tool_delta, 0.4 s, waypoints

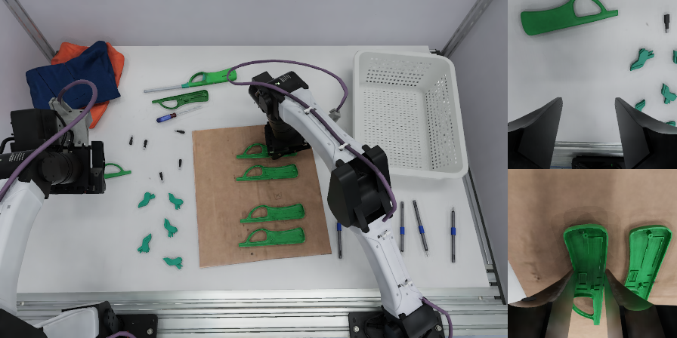R 70 842 416, 23 97 1, 6 0 -100, 31. L -345 732 273, -3 91 42, 100 4 0, 54. Camera 870, 1 92 39, 100 -1 0

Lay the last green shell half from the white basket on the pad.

R499501509499499500489 L521477543473486574499
